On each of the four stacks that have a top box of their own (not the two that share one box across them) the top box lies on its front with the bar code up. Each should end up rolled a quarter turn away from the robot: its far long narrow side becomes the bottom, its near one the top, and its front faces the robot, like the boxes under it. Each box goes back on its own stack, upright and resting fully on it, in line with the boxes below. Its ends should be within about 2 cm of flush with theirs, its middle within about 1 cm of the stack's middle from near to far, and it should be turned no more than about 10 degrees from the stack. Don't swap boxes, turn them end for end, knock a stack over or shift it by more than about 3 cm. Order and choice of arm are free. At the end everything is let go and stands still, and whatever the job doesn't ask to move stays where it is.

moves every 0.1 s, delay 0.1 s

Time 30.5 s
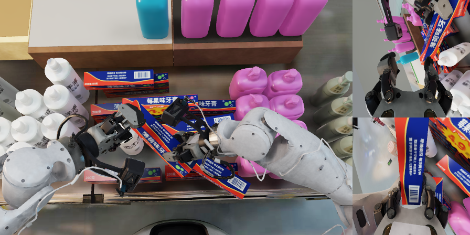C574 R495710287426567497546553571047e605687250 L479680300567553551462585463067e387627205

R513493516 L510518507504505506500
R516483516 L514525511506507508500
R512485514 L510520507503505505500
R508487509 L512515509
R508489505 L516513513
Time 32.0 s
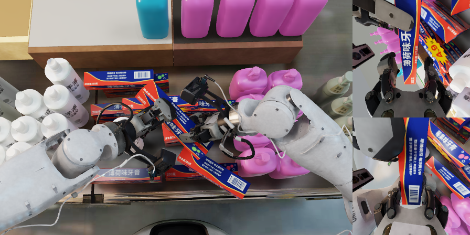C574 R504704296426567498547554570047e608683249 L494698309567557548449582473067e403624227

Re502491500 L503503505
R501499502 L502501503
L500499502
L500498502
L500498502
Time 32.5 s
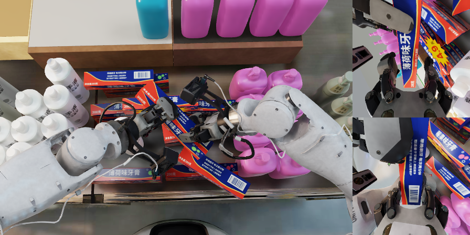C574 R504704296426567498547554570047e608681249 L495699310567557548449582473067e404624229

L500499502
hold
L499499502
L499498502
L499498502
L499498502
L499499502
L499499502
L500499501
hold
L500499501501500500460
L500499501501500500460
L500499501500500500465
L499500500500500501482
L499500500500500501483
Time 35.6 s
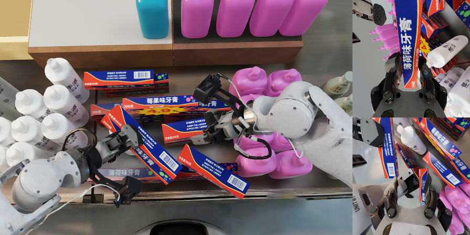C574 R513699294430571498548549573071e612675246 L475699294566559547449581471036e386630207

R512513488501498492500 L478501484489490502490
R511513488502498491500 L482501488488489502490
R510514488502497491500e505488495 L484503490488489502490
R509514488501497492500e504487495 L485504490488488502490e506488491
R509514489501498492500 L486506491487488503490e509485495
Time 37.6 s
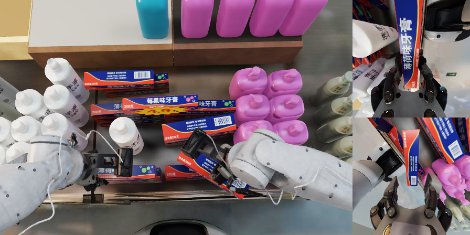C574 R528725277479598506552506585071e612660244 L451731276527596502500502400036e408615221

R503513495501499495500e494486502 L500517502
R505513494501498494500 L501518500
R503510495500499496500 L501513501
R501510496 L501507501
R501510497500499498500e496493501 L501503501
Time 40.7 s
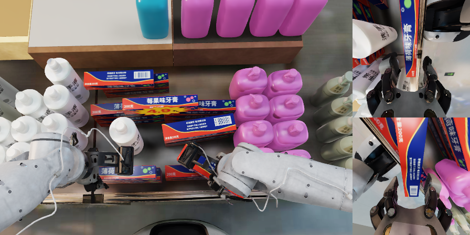C574 R529745275487599507550500586071e607658248 L451730276527596501501501400060e409615221

R501513500 L499490500
R501510500 L498492499
R500509501 L498493500
R500509501 L499493500
R501508501 L499493500
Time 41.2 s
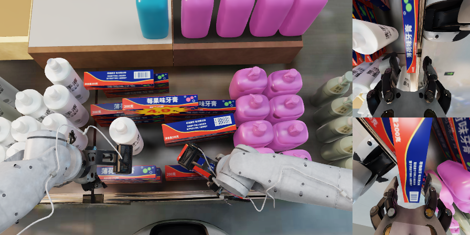C574 R529750275487599507550500586071e606660249 L451725276527596502501501400060e410613218

R501508500 L499493499
R501506501e501508501 L499495499
R501503500e502507500 L499498499
hold
L498501499
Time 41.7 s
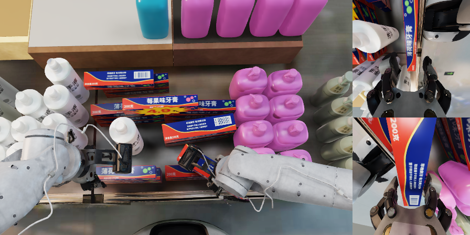C574 R529753275488599507550500587071e606662250 L451723276527596502501502400060e410612217

hold
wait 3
R500500501500500500464 L506497500502502500508
R500500501500500500464 L512495502504504500508
R500500501500500500477 L520491503507507499505
R500500501500500500483 L525488503508509498500
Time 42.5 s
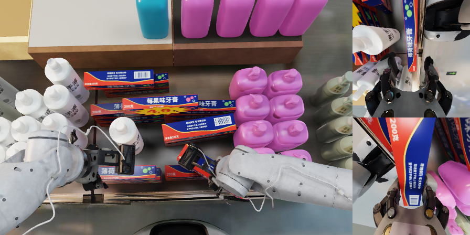C574 R529753275488599507550500586052e606662250 L454721277527596504497505400067e411611216

R500491501500500500484 L528486502510510498500
R500482500500500500484 L529485503511511498500
R498470501 L528485501510511498500
R498463501 L525486502510510498500
R498471502 L517490501507507498500
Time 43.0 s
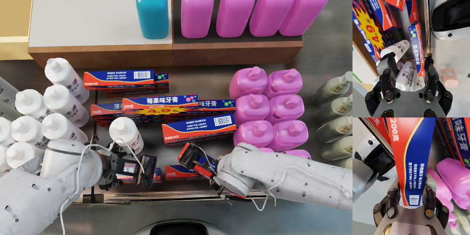C574 R529745274488599506551501586051e607660248 L467714279530594516480523405067e411610213

R498476503499500505490 L519489500507508498500
R499474500495500508490 L523487501510510498500
R500478504493502511490 L526485501511511498500
R499486504491503514490 L526485501511512498500
R500492503489504514490 L526486502511512498500
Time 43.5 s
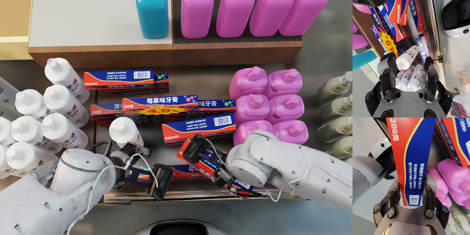C574 R529733274476597497550515585051e612659244 L478708281536590526465539415067e411609212

R500493503489504514490 L526486501511511498500
R499493504490503514490 L527486501511511498500
R500493504490503514490 L527487501511512498500e500502504
R500494505490503514490 L528488502510512498500e501502507
R501494506489503514490 L529489502510511498500
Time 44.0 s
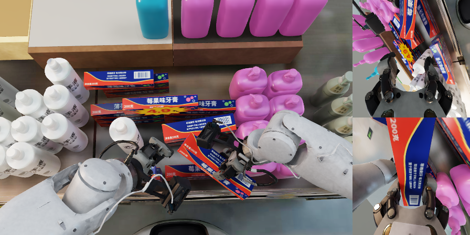C574 R528730275452585480546544577051e618665240 L491700283544582536450556434067e412609212

R500494505489503514490 L531492504511511498500
R500493505489503514490 L533495504510512498500
R500489504491503512490 L531506507508510499500
R501485505494503509490 L530515511508508499500
R500488503497501505490 L518514507504505499500
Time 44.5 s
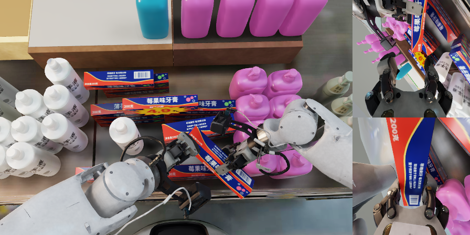C574 R528725277433567468536568564051e619670239 L507698287554573542441568456067e418609219

R500485504 L514516506
R500481504 L515517510
R498479506 L514519508
R498487503 L508511504
R498494501 L507509503
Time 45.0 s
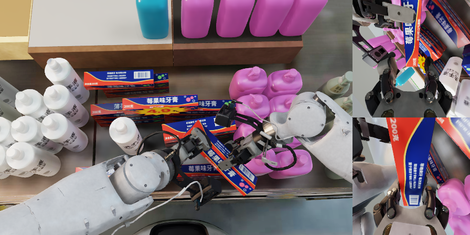C574 R529718279431564467535570563051e619669239 L514706291555572541440569459067e426612229

R498497500e499491501 L509509505
R498497500e498490501 L509509504
L507507503
L506506503
L505505503
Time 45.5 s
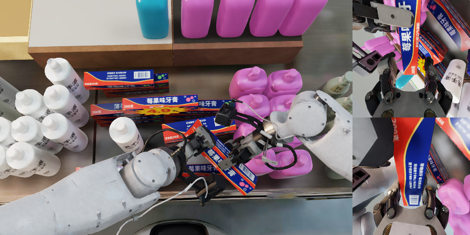C574 R529718279431564467535570563051e618666239 L517710294555572541440569459067e429614233

L505505502
L506505502
L505504502
Re499493500 L503502501
Re499493500
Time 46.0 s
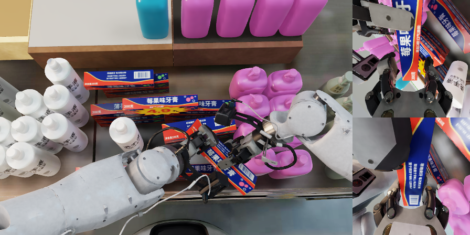C574 R528717279431564467534570563051e618666239 L519713295555573541440569459067e431615235

hold
hold
hold
L501500499500500500460
L501500500500500500460
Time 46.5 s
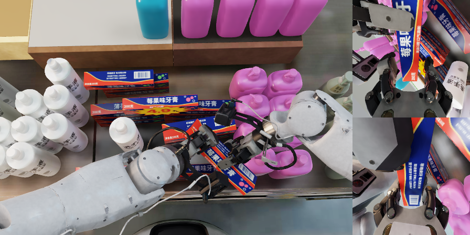C574 R529717279431564467535570563051e618664239 L519713295555572541440569459061e432615235

L501500500500500500466
L500500499500500500482
L500500499500500500483
L500500499500500500483
R500500500500500500524
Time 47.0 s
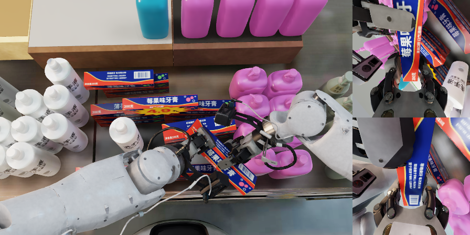C574 R529717279431564467535570563051e618664239 L519713295555572542440569459038e432615235

R500500500500500500524
R507494503500500500517 L495506495
R514488506 L491513492
R515487509505498499500 L487516490496496501490
R513490508509496498500 L487514489492493501490
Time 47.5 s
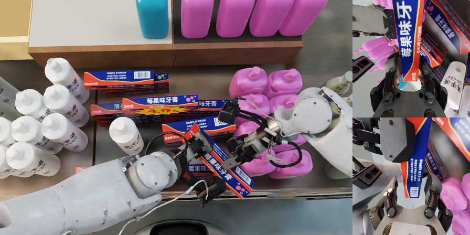C574 R531714280431565466534569564073e618663239 L517716292555573541440568458038e431616235

R510491506513493496500 L489511491490490501490
R508491505515492496500e500484495 L491510491488487501490
R505490503516491496500e500483495 L493508492487487501490
R505492503516491494500 L493507493487488501490
R503492503515490495500 L494507495488487501490
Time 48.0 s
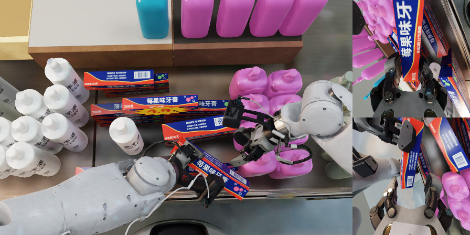C574 R536710283440576476527548583073e619658236 L511723287544582535450555433038e430617236

R501491503515490496500 L494507494488487501490
R500491503516491496500 L495508494488488501490
R500491502516490496500 L495509495487488501490
R501491502516490496500 L495509495487487501490
R500492502516491496500e502490492 L495509495488487502490
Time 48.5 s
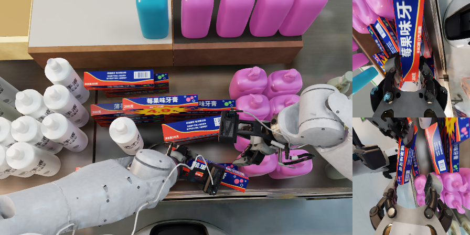C574 R536706285448585487514523596073e619655234 L507728284536590525466538414038e431618238

R499491502516491496500e502490492 L496511495488488502490
R501493502515491495500 L497512496487488501490
R500492502515491495500 L497513497487487501490
R498491502516491496500 L497514499487487502490
R498491502516490496500 L498520499488488501490
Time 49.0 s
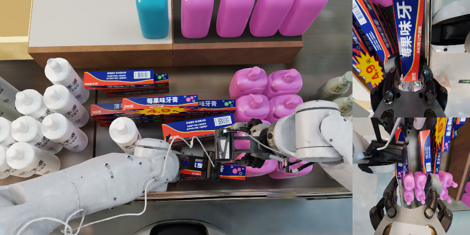C574 R536701287456590507496490599073e621651231 L504735280529595509490512401038e434622243

R499493502515491496500 L499523500491490501490
R499495501509495498500 L498517500494494501490
R499497500506496498500 L500513501498498500490
R500497501507496498500 L500513501
R500497500506497499500 L500514500
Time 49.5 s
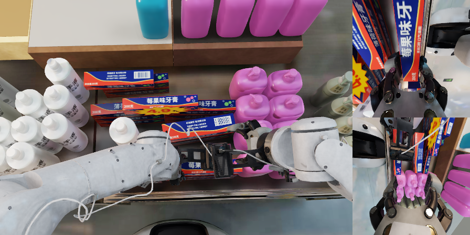C574 R535699288459589520483471594073e622652229 L503744280527596502502501400038e437628247

R500497501505498499500 L500511501
R500498501504498499500 L500509501
R500498501504498499500 L500508501
L500505500
R500497501506496498500 L500505500
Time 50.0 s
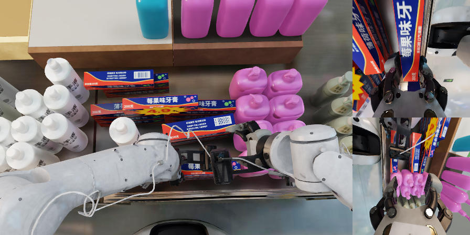C574 R534697288460588525478464591073e623652228 L503748280527596501502501400038e438631249

R500494502511493497500 L501506501
R499494501510494498500e504508498 L500506500
R500498500504498499500e502507500 L500503501
hold
hold
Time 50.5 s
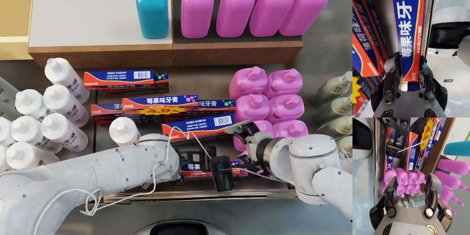C574 R534695289460586533470454584073e624654227 L503750279527596501502501400038e438632250

hold
hold
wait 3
R504499500501500501494 L500500500500500500526
R508499500502500501494 L500500500500500500526
R513498500504500502500 L500491500500500500519
